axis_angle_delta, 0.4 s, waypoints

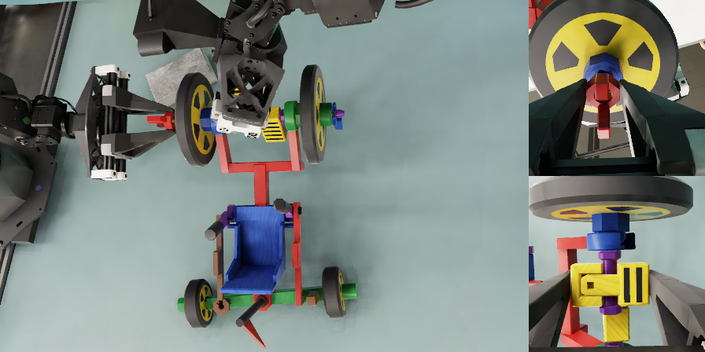R 52 13 174, -7 49 -87, 100 3 -7, 50. L 47 121 148, 1 -100 -3, 96 0 27, 21. Camera -244 -205 707, 34 29 -89, 10 -96 -27

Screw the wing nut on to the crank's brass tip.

right position: 0.0 0.0 -0.1; rotation: 0.35 0.25 -0.90 0.8; gripper: 3.9
left position: 0.0 -0.4 0.0; rotation: 0.84 -0.39 -0.38 0.8; gripper: 0.9
